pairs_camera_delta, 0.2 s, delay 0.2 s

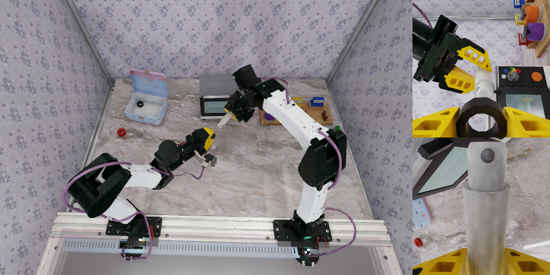R 97 -95 891, -32 16 93, 71 70 12, 24. L 16 -9 847, 79 -54 28, 5 51 86, 31. Camera 906, -2 -53 -85

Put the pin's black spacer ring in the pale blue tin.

R: grip=-12 | L: position x=-5 y=+10 z=-4 rotation rx=-0.6 ry=+0.1 rz=+0.5 grip=-12
